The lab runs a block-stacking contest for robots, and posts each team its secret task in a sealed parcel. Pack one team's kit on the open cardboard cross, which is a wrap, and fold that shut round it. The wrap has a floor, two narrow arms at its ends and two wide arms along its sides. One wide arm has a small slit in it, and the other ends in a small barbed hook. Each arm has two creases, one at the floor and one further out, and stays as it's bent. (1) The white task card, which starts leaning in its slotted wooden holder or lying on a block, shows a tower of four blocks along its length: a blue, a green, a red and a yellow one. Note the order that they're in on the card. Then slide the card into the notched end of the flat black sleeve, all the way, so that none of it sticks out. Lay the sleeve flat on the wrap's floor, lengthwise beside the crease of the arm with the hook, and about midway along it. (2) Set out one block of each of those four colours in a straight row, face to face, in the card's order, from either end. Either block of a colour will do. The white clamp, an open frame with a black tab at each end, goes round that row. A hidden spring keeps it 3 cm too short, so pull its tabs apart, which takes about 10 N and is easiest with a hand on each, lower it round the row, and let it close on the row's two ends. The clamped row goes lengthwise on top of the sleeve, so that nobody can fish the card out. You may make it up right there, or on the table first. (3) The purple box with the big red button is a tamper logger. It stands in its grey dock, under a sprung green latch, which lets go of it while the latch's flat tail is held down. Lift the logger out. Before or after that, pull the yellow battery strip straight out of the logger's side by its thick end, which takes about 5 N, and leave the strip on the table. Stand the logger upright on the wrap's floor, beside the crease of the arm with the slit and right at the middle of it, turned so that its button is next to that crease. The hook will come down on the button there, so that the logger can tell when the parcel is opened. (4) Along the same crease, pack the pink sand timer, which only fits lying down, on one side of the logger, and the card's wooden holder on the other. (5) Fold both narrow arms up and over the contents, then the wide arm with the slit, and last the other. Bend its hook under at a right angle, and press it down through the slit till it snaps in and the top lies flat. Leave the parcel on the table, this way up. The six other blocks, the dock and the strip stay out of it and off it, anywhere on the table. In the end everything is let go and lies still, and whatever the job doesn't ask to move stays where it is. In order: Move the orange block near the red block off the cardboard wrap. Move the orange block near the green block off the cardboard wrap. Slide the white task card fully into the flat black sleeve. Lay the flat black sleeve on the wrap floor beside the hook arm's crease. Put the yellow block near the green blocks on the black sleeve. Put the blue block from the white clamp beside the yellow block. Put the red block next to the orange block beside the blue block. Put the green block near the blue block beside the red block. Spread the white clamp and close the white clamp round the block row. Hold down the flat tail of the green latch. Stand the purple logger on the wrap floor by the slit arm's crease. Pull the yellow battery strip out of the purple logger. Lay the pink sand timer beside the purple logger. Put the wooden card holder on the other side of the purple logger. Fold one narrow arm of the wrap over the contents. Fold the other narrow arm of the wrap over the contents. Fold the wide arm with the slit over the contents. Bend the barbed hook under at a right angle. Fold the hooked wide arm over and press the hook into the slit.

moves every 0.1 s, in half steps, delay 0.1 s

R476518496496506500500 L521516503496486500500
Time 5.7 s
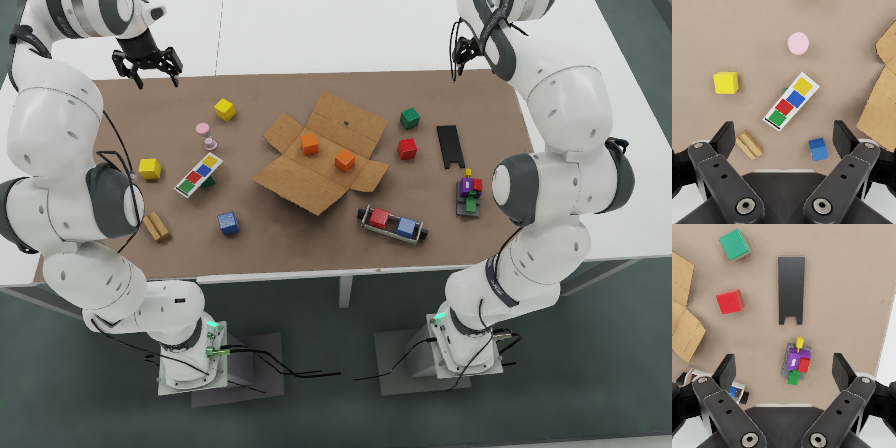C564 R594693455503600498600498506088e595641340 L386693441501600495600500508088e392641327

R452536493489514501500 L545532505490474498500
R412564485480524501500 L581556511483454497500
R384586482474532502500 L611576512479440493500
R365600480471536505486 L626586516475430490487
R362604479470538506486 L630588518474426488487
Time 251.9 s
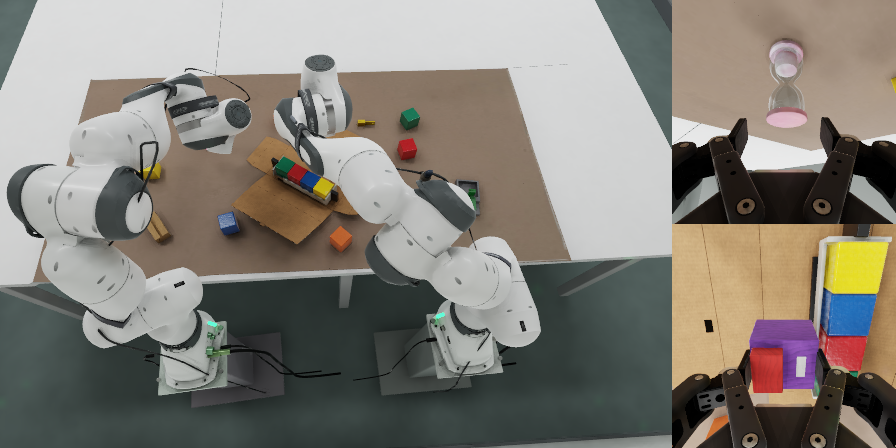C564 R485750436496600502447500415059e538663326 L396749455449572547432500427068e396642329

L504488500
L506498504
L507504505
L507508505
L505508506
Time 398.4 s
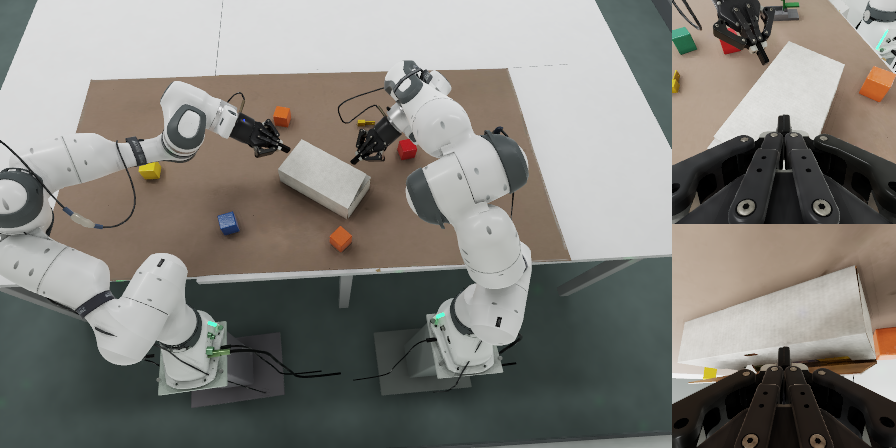C564 R514757429432564465546500411000e560654349 L466738426583554488485500401001e333683347

hold
hold
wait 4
R494498487
R487498478
R480498470
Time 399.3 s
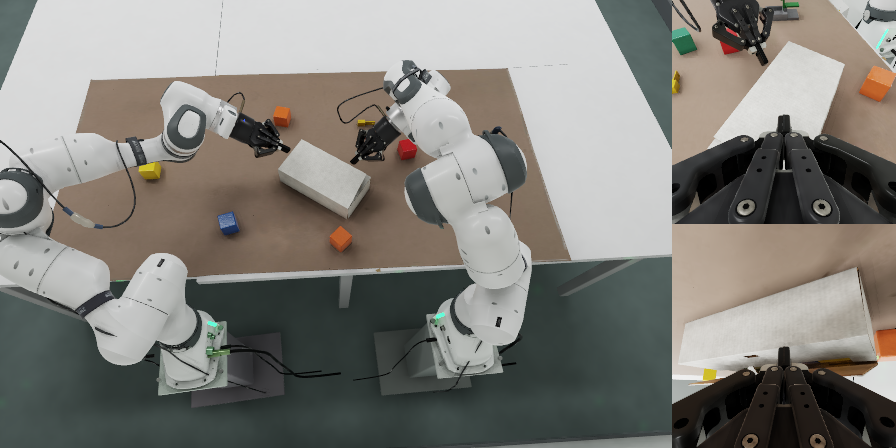C564 R514757429432565465546500411000e559655349 L466738426583554488485500401001e333683347

R476498461
R477478458
R481458458
R485438456498506501500
R488426453498506501500
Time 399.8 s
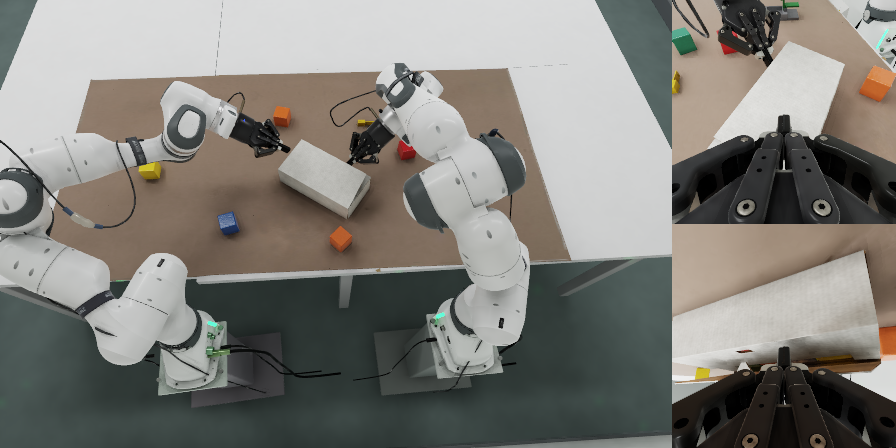C564 R509756426434565464548501412000e559653346 L466738426583554488485500401001e333683347

R489426443496506502500
R490430436
R489436429
R489442425
R496462437
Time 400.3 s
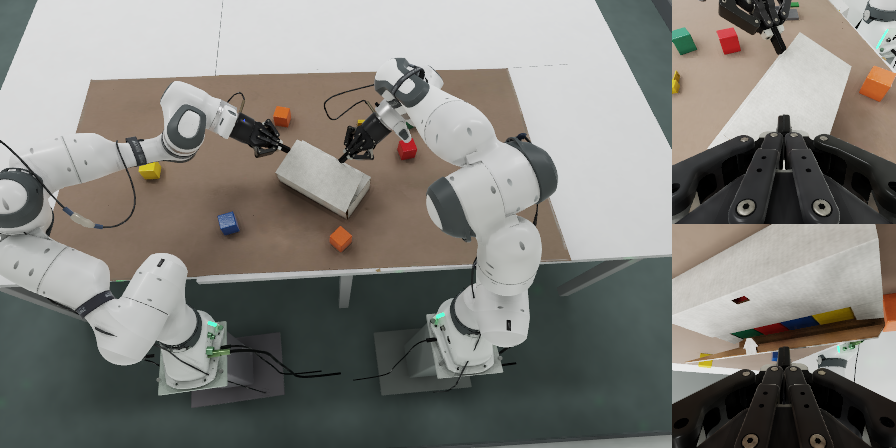C564 R504744421432565467546502411000e568647339 L466738426583554488485500401001e333683347

R504478449494500501500
R513494462493500499500
R519506471494500496500
R516510474496500496500
R514510475496498496500
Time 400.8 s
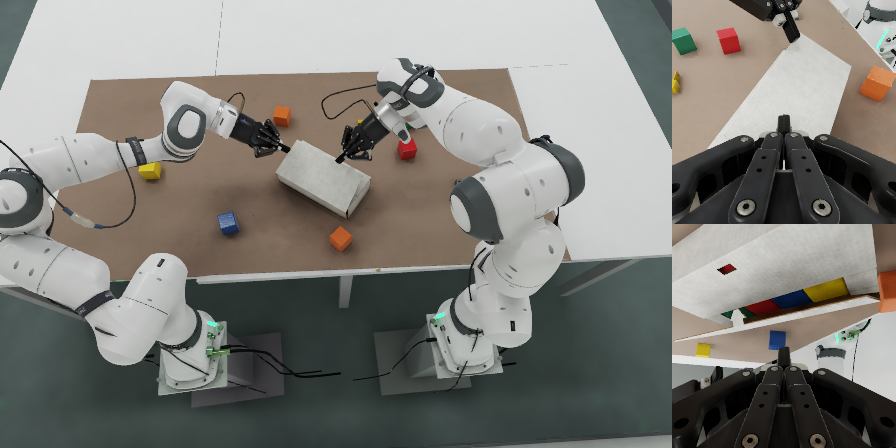C564 R502739417431564466546502411000e577643337 L466738426583554488485500401001e333683347

R511504477
R508498485
R504494491
R501494497
hold
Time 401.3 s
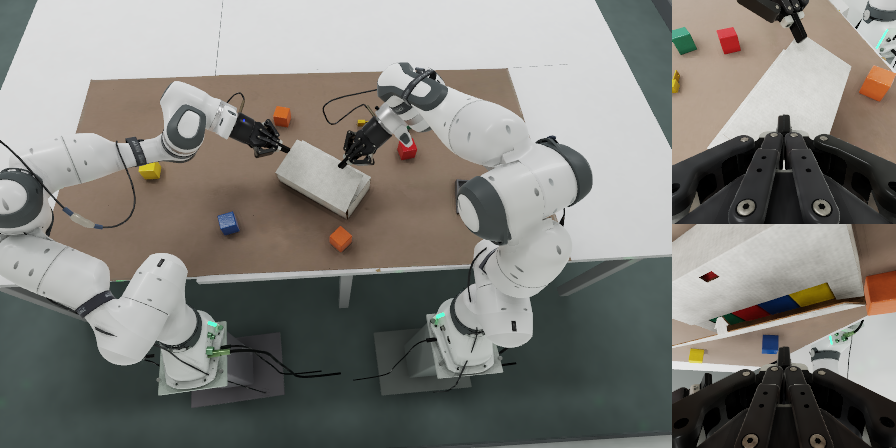C564 R504740414432564464546500411000e579642336 L466739426583554488485500401001e333683347

hold
R499504503
R499504503
R499504503
R500504504
R500504504
R500504504
R500504504
R500504504 L503512479502494513500
R500504504 L505526457503486523500
R500504504 L507550425503476543500
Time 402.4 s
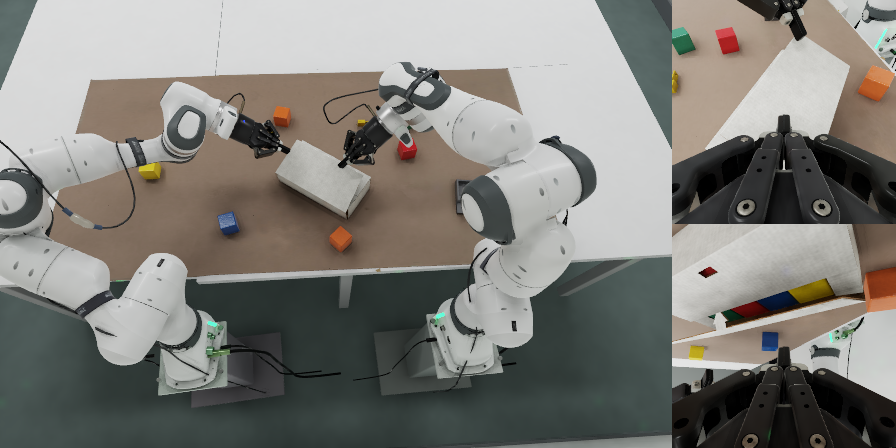C564 R504739413432564464546500411000e580642336 L466739425583555488485500401001e334681345

R500502504 L504572400503466561500
L497592386503460574500
R499498503 L490608382503458583500
R499496503 L486614418504464572500
L486612458504472558500
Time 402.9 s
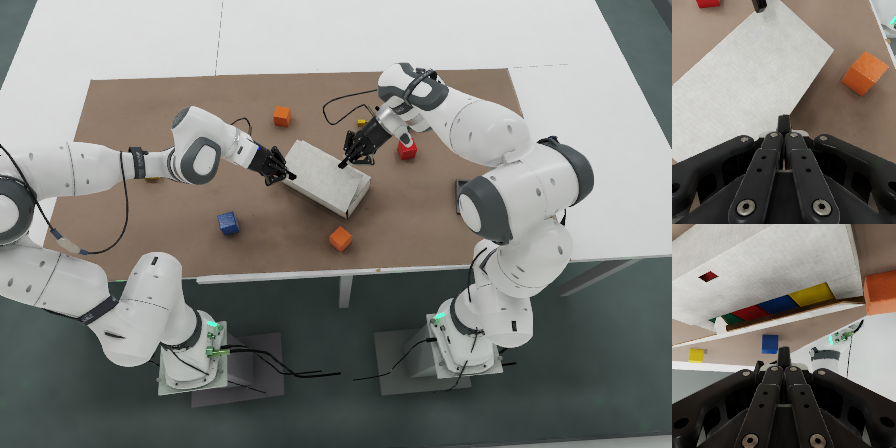C564 R504740414432565465546500411000e580642336 L470747404566575499502496400001e344662333

L490598503507482537500
L501576529506490517500
L516540541505494506500
L529514544
L537492548
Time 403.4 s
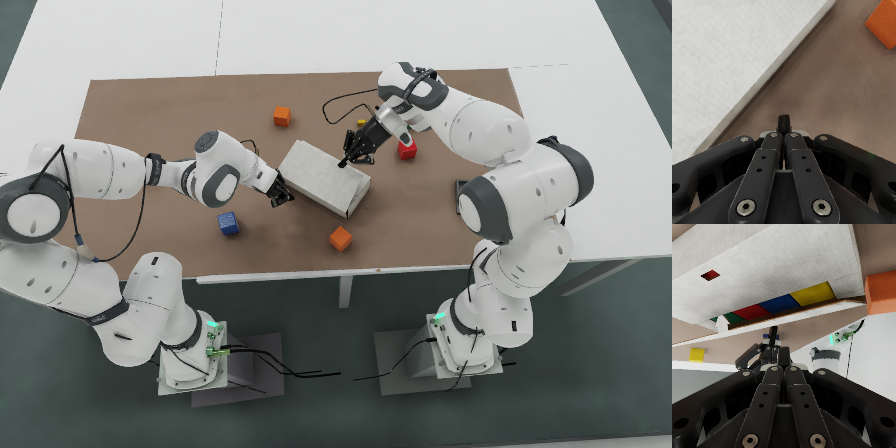C564 R504740414432565465546500411000e579642336 L467765400548587504512498401001e363649331

L538480555
L539478556505498497500
L538480555
L531484545
L526486534
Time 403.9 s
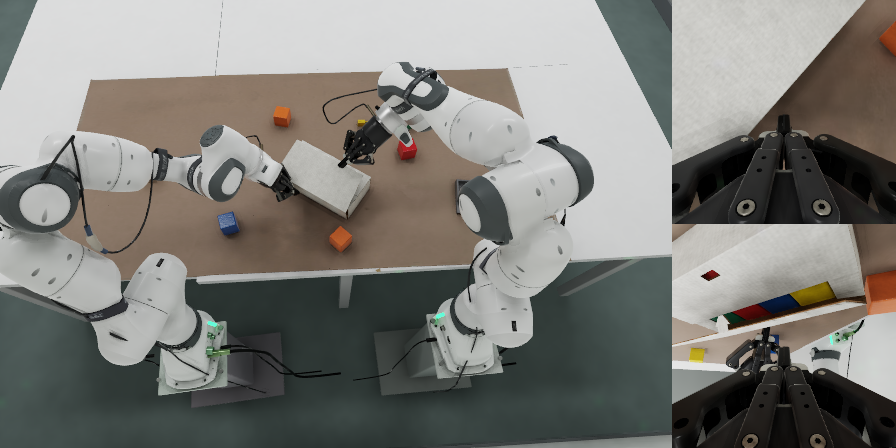C564 R504740414432565465546500411000e579642336 L471765405550586505513498401001e365650336

L520486526505502502500
L516488523505502502500
L516486523
L516486523
L515488522
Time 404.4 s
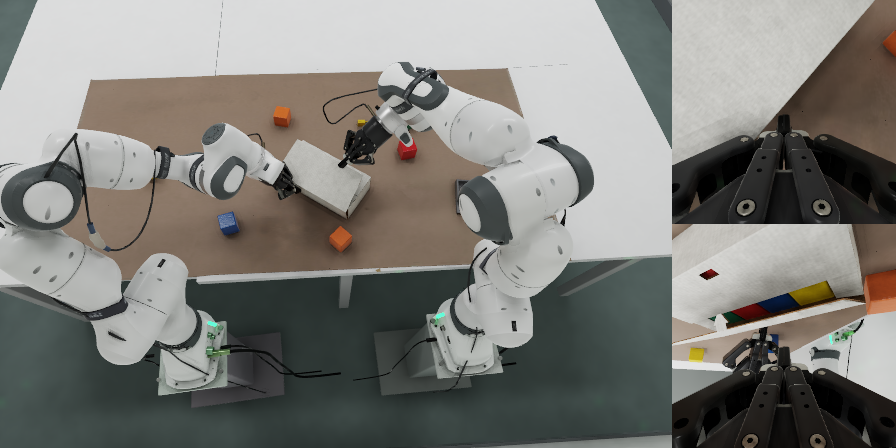C564 R504740414432564464546500411000e579642336 L472764407550586505512498401001e366650337

L513490518
L507494510
L502498504
hold
L496502497
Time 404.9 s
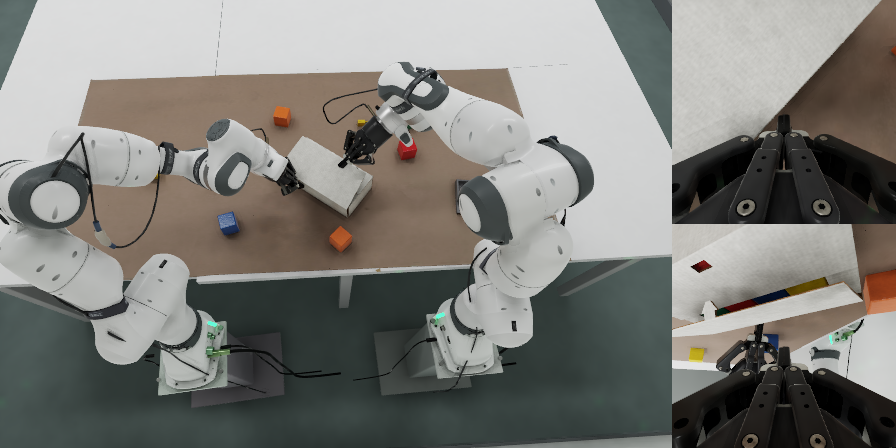C564 R504740414432564464546500411000e579642336 L474763410550587507512501401001e368649338

L496502496
L496502496
L496502496
L496502496
L497502495
L497500495
L498500496
R498500528 L498500496
R499500556
R496502605 L500500496
R494516641 L502498495
R490548650505498493500 L502498495
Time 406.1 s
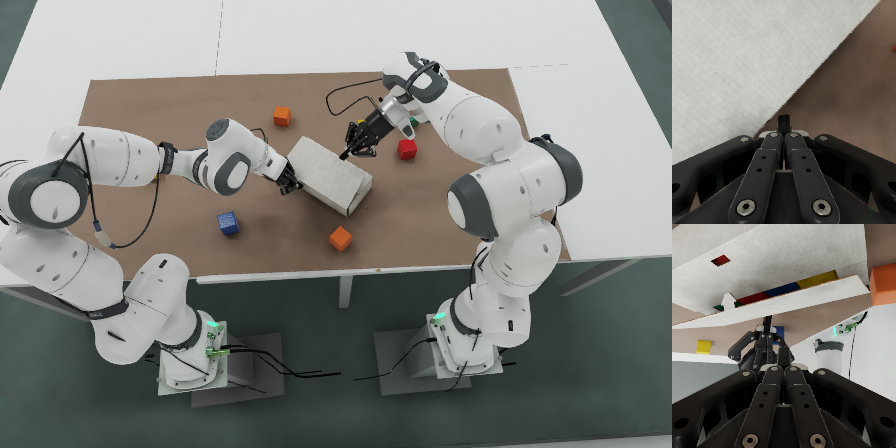C564 R505735421429561464545500411000e574645340 L473763410549587507512501401001e368649338

R486578648506496490500 L502498495
R484618626504496491500 L502498495
R484638606503496492500 L502498495
R482628572502496495500 L503500496
R481608543 L503500496
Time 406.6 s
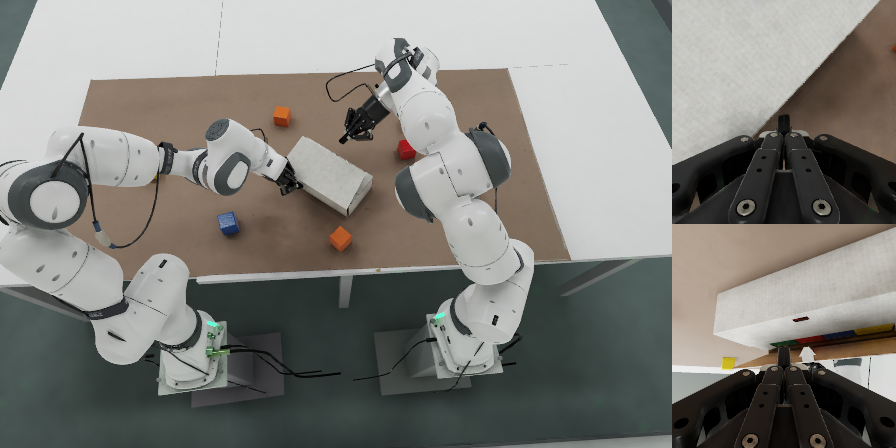C564 R505750443431564465544499410000e555662356 L473763409549587506512500401001e368649338

R478580518
R472558503505498502500
R471530496506498504500
R472510494506500504500
R476500496508502503500
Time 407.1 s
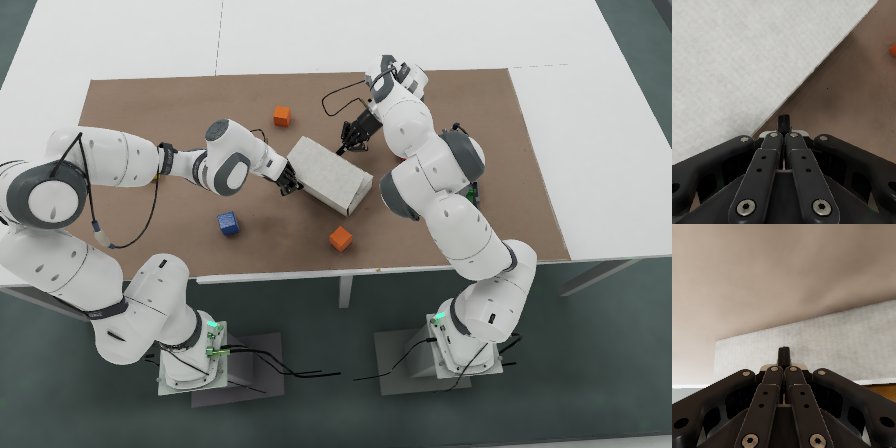C564 R502766443433564462547496412000e549671362 L473763409550586506512500401001e367650338

R479496497508502503500
R480494496508504503500 L503500505
R482494495506504504500 L505500511
R485494496506504504500 L507500514
R487492495506504504500 L510500520
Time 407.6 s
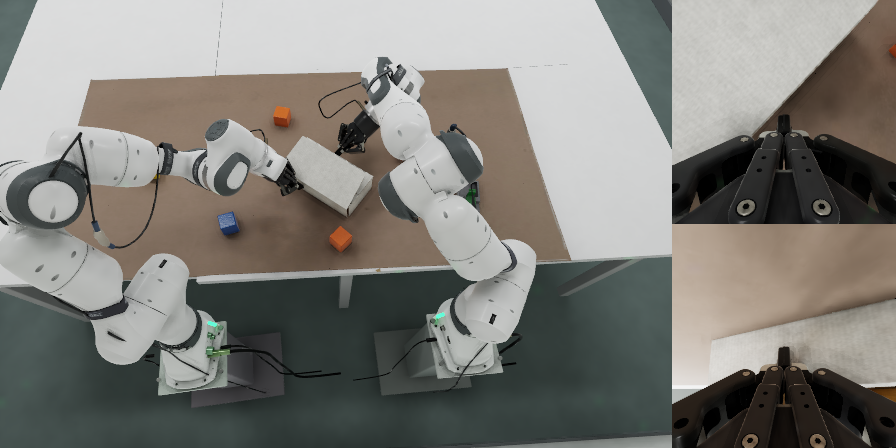C564 R500767442434565462548497412000e549672362 L473763409550586506512500401001e367650338

R487492495506504504500 L513500522
R485492492506504504500 L518498527
R485492492506504504500 L520496528
R485490492506504504500 L520496528
R487490491504504504500 L518494527
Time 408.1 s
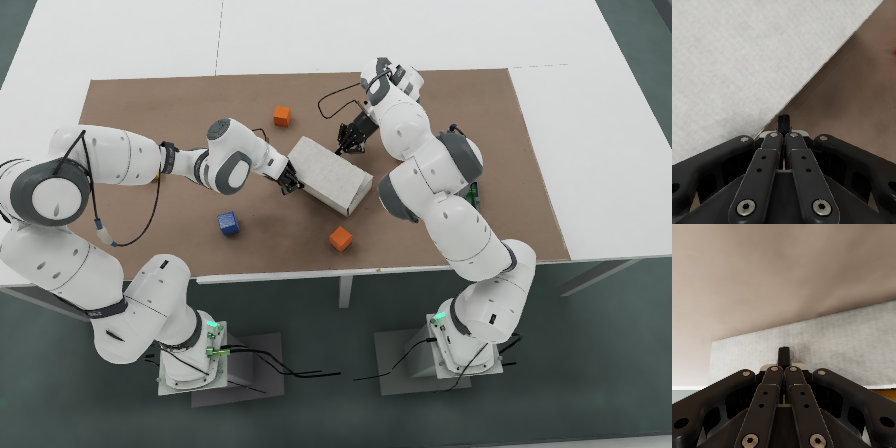C564 R500767442434565462547497412000e548672361 L474764410550586506512499401001e368650339

R487488491504504504500 L515492526
R487488491504504504500 L513492522
R487488491504504504500 L511492521
R487488491504502504500 L511492521
R487488491 L510492520
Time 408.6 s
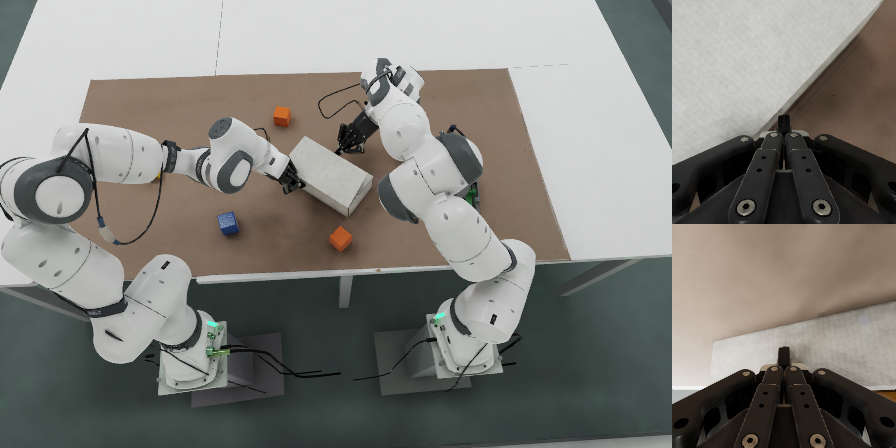C564 R500767443434566464546498411000e548671361 L475764411550586505512499401001e369650340

R488490490 L508492516
R488490490 L507492514
R488492488 L507490514
R488492488 L507490514
R488492488 L507490514
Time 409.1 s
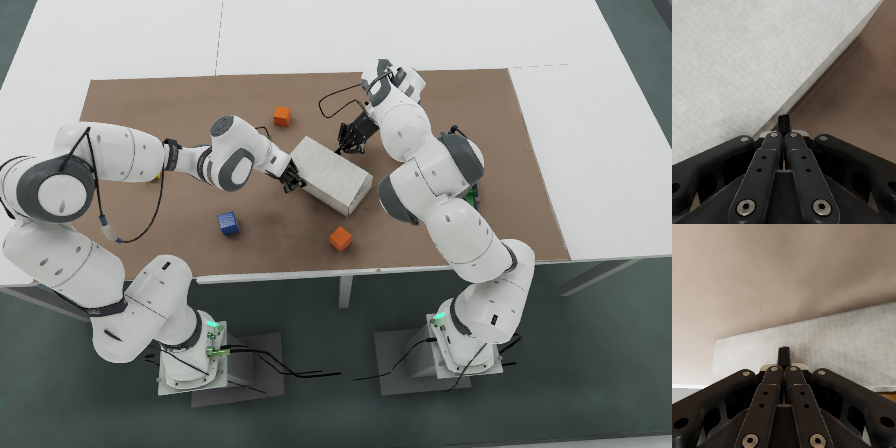C564 R500767443433566466545501411000e548669359 L475764412549587505512498401000e369651341

R488492488 L507490514
R488492488 L507490514
R488492488 L507490514
R488492488 L507490514
R488492488 L507490514
R491494491 L505494511
R493496495 L504496507
R496498497 L503498505
R499500498 L501500502
R507482510
R517462521
R517426521
R518396522
R516402492
R518420460497500495500
R519450421497500490500 L498504496
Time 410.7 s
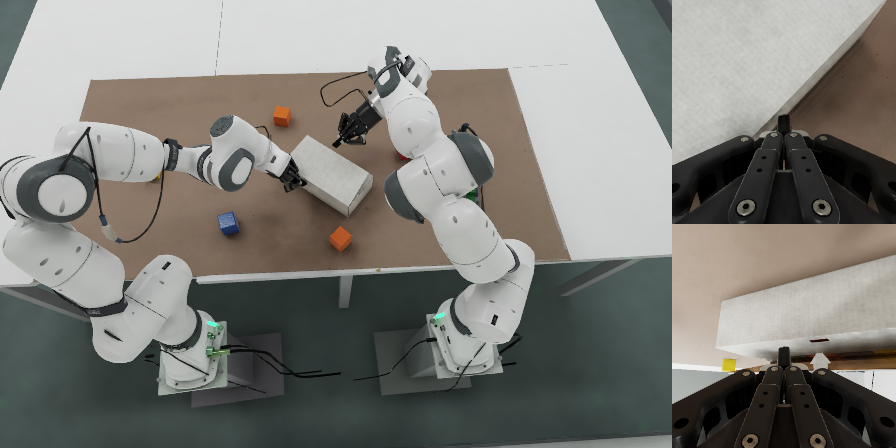C564 R499753443429562466546503411000e552665357 L476763412550586506512499401000e369651341

R521470394496500488500 L497506495
R523500408498502487500 L497506495
R526518431499502489500 L496506496
R528522466499502489500 L496506496
R533520495499502489500 L496504496
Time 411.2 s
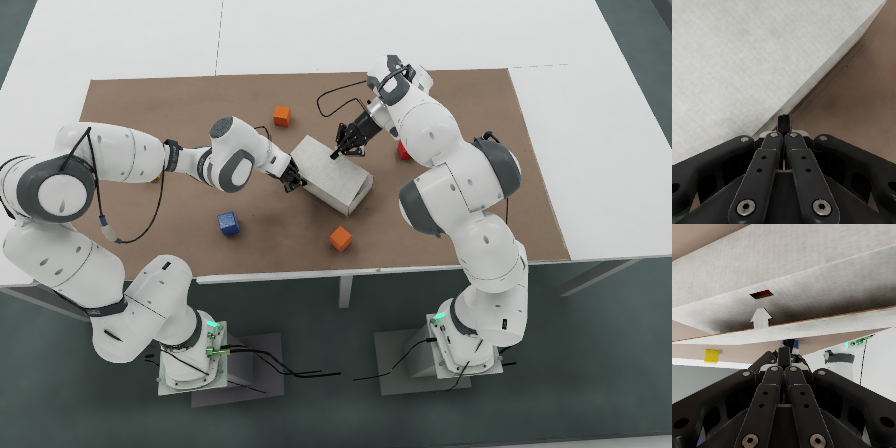C564 R498748426429561465546502411000e556654345 L476764412551586507512500401000e369651341

R533514513502500490500 L496504497
R532508520504498489500 L496504500
R529506522505498488500 L496502500
R529506522505498488500 L496502502
R523502520504498491500 L496502502
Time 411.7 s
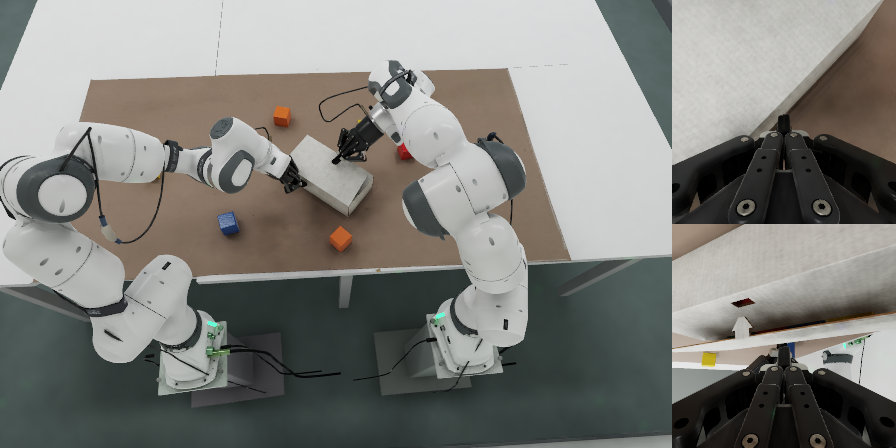C564 R500750424430562465545500411000e558653344 L476764412550586506512500401000e370650341

R512498516502498495500
R506498513
R501498506
hold
R495504498
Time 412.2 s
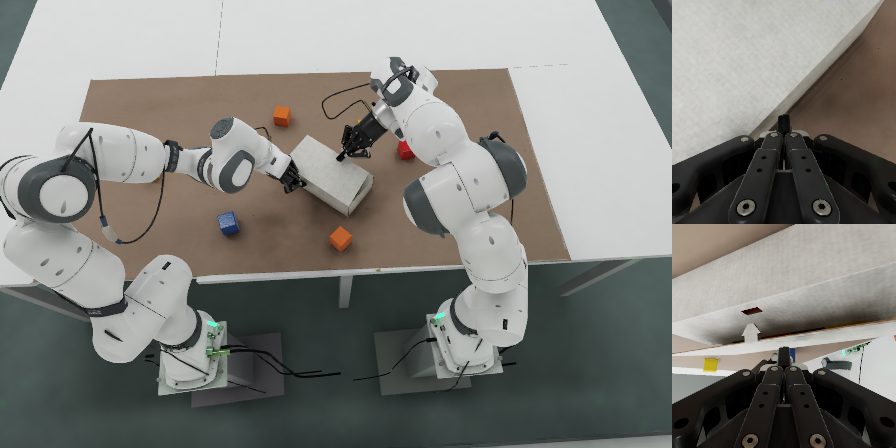C564 R502750427432565466546501411000e558653344 L476764412550587506512500401000e370650341

R496504497
R497504499
hold
hold
hold
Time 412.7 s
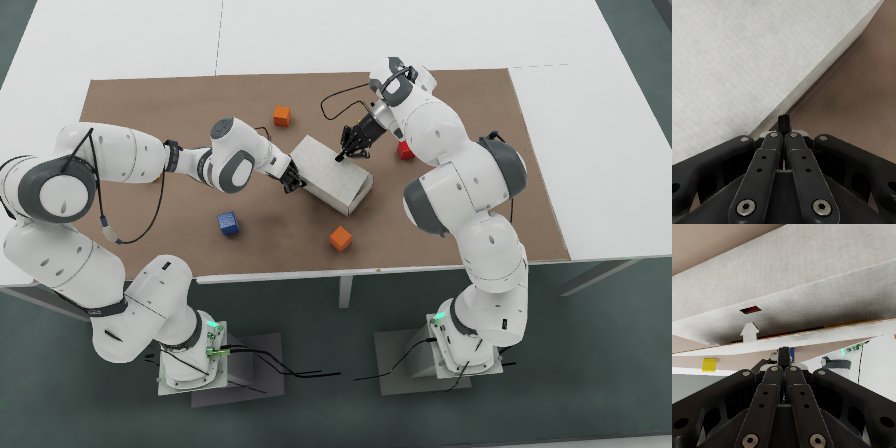C564 R502750426432564465546500411000e558653344 L476764412550587507512500401000e370650341

hold
R501504502
R502514504
R505522506
R505524506
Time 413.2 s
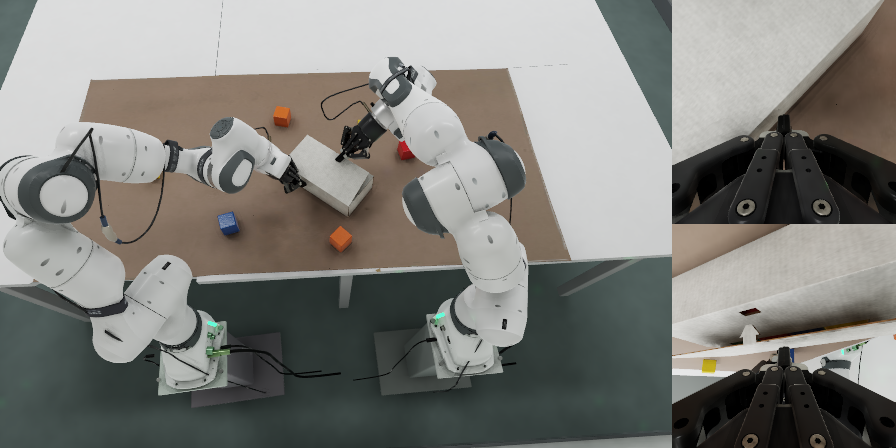C564 R502750426432565464546499411000e558654345 L475764412550587507512500401000e370650341

R502524508
R499526507
R499528507
R497530508504500504500
R496530506504500504500
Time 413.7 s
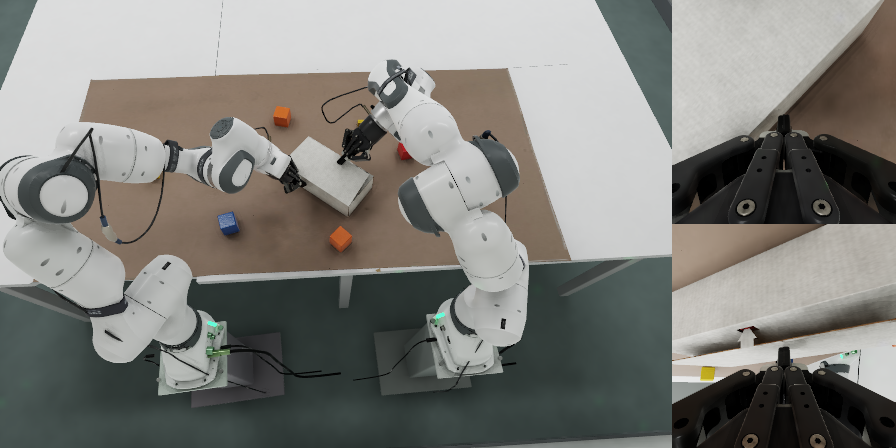C564 R503754426434565463546497411000e556655346 L475764412550587507512500401000e370650341

R493530508505502506500
R493530508505502506500
R493528508505502506500
R493528508507502505500
R493528508506502504500
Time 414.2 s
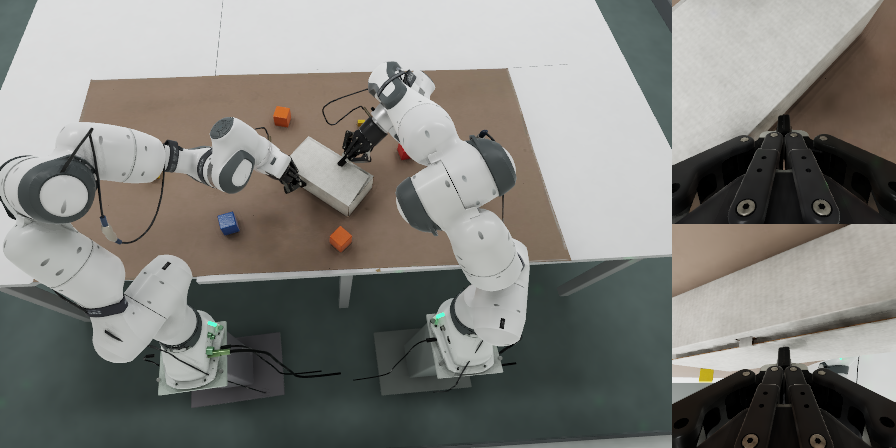C564 R504756426434565463547497412000e555656347 L475764412550587506512500401000e370650341

R493528508506502504500
R493528508506502504500
R493528508506502504500
R495526507505502502500
R498518505
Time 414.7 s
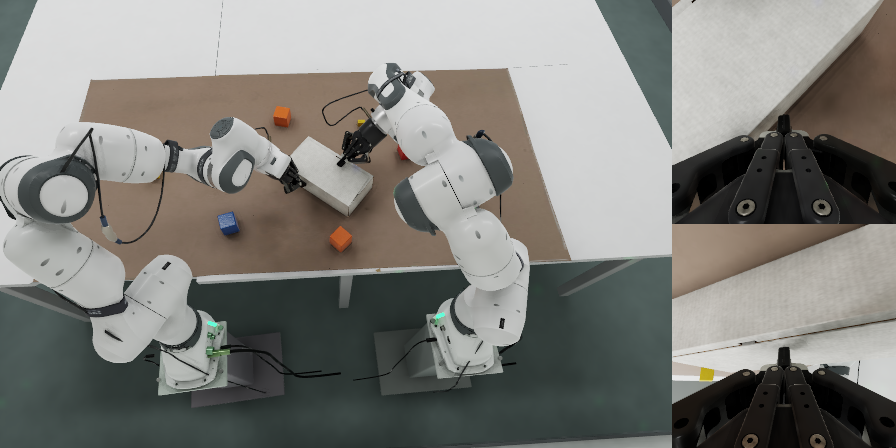C564 R503757427432564463547499412000e554657348 L475764412550587506512500401000e370650341

R501518502
R501518502
R501518502
R501518502
R501518502
R501518502
R501518502
R501518502
R501518502
R500510500 L485486492
R500502500500500500500 L469474487
R506484504 L438440497
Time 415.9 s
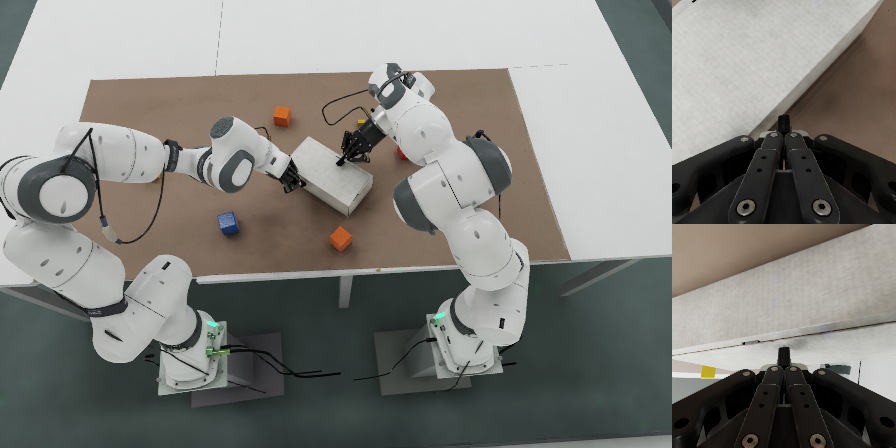C564 R503757427432563464547500412000e554657348 L475764412549587506512500401000e369650340

R514464506 L411414510
R537430502 L394394519
R558398496 L385382528
R577364480 L385372535
R585338464 L388370535
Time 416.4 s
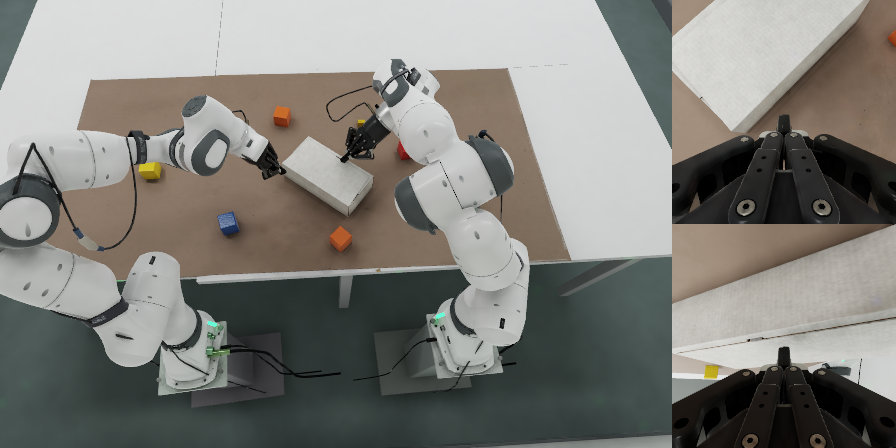C564 R507754429433565465546500411000e556656347 L459749416548588505513499401000e358650328

R586324453494500505540 L403384530503502496540
R588326443493502508540 L418402523504500500540
R579350438489502510540 L449440514505500502540
R568376439488502512540 L472472507504500504540
R540422446487502515540 L489494501505500506540
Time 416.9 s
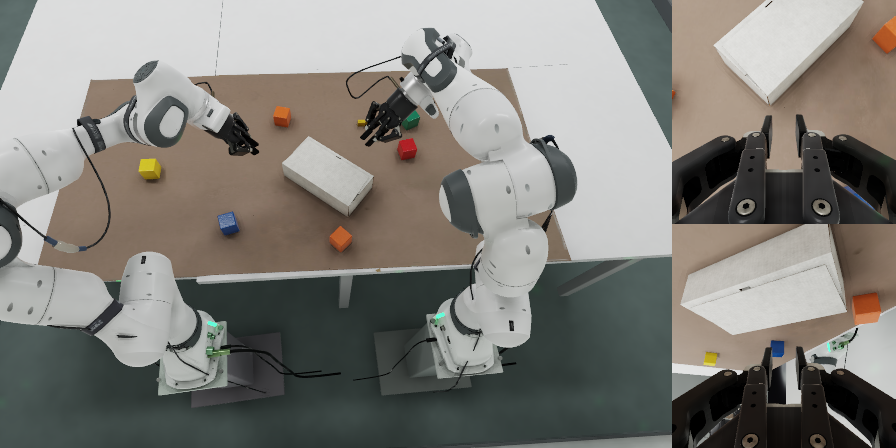C564 R523728428437570467547501412031e576644339 L443729421552585505513498401030e345655319

R519454453487500518540 L493504499504500507540
R507478461487500515540 L494504501505500506539
R504500467490498507528 L494506501505500506527
R501512475491498500517 L496504500503500505515
R502514477494498496505 L496504497
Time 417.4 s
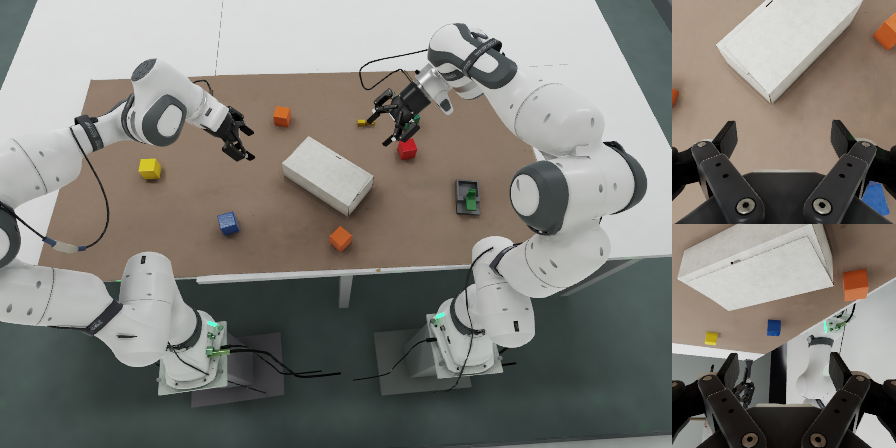C564 R526718424431564466546502411086e601641337 L442729421551586506512500401086e345655318

R505508482 L496504497
R508500489 L498504496
R508490494496502506500 L498502496
R505486497497502508500
R504490498498500505500
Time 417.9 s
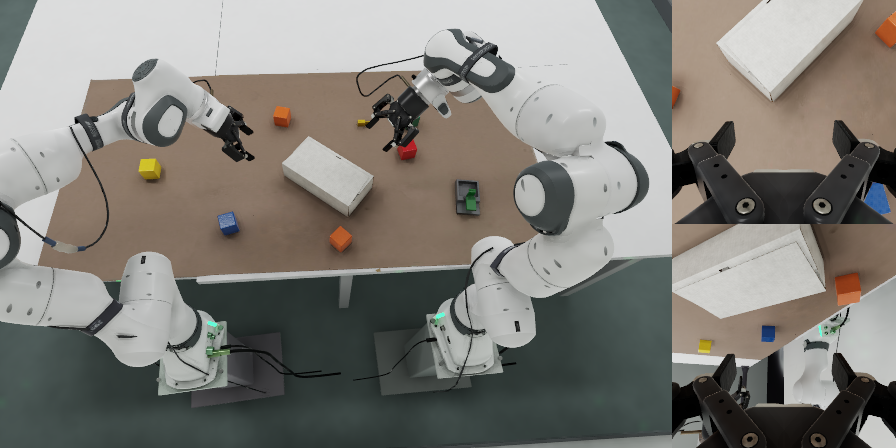C564 R526721422433565464547499412088e603641337 L442729421549587506512500401088e345655318

R502494499
hold
R499506503
R499508503
R499508503
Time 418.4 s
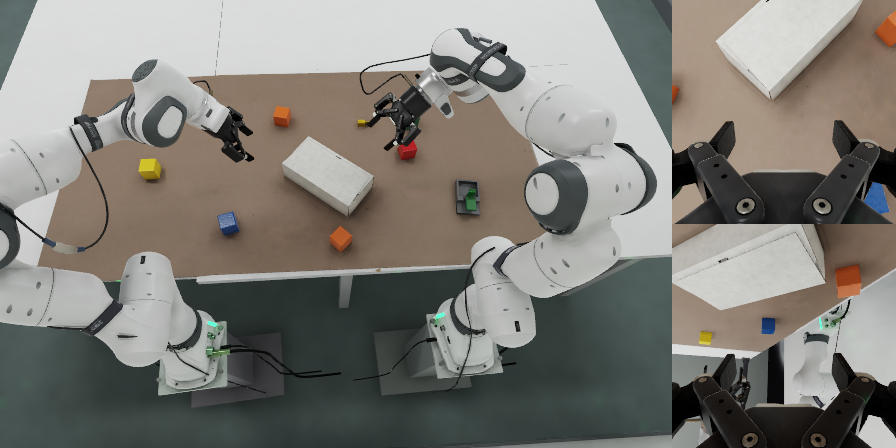C564 R527719422431562463547500412088e607641338 L442729421549587506512500401088e345655318

R502506504
R502506504
R503506505
R502504504
R502502504
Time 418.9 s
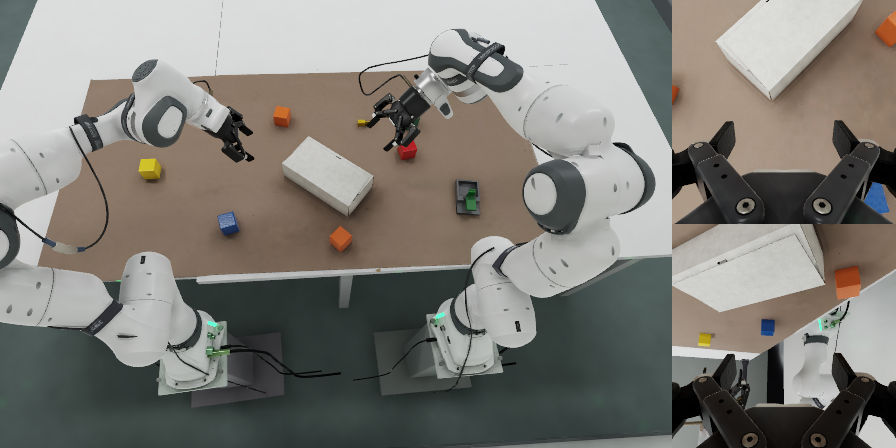C564 R527720421431563463547499412088e606641338 L442729421549587506512500401088e345655318

hold
R499494503
R499492503
R499492503
R500494500
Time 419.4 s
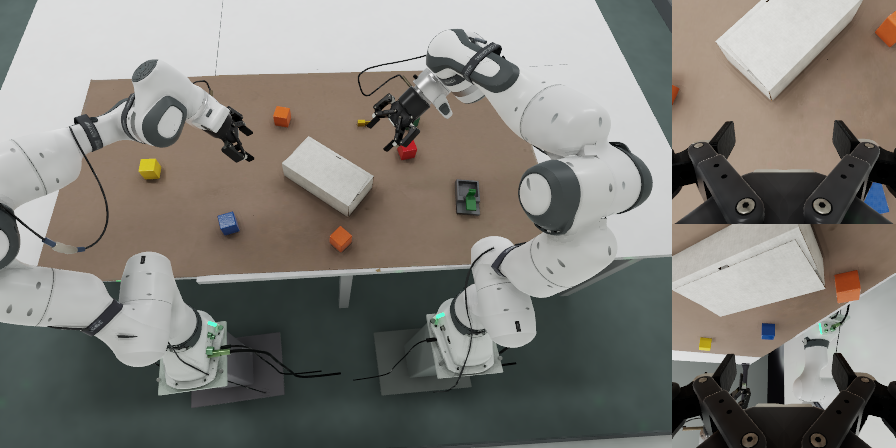C564 R527720422433564464547499412088e605641338 L442729421549587506512500401088e345655318

R499496498
hold
hold
hold
hold
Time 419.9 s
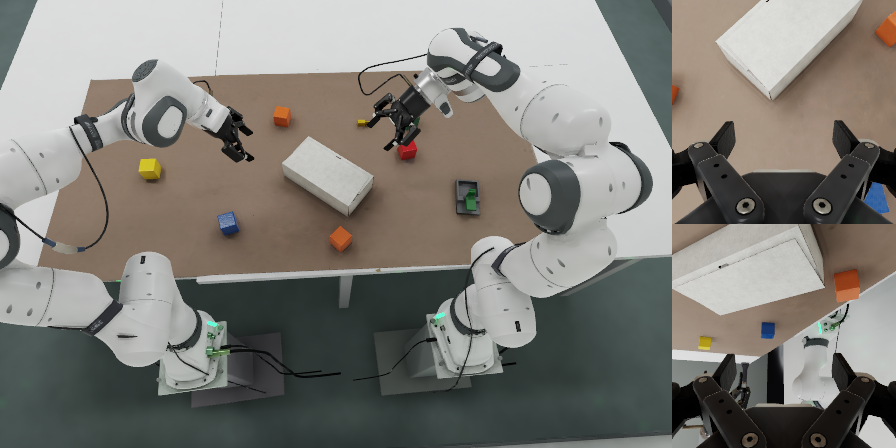C564 R527720422432564464547499412088e605641338 L442729421549587506512500401088e345655318

hold
hold
hold
hold
hold
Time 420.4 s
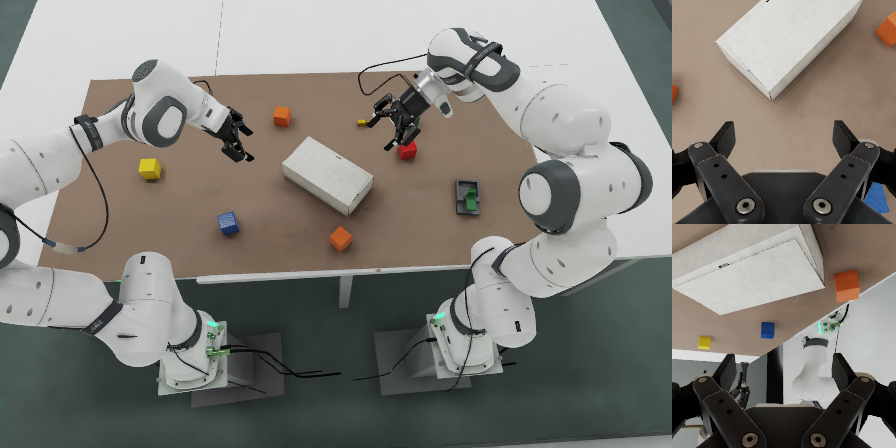C564 R527720422432564464547499412088e605641338 L442729421549587506512500401088e345655318

hold
hold
hold
hold
hold
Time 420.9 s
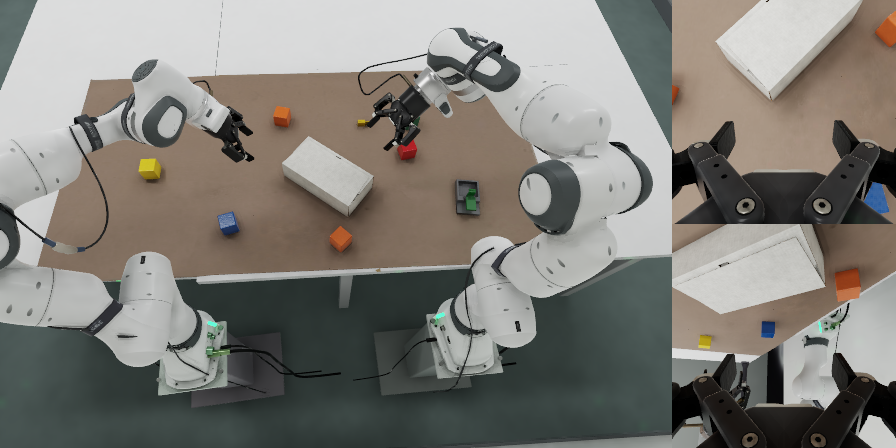C564 R527720422432564464547499412088e605641338 L442729421549587506512500401088e345655318

done
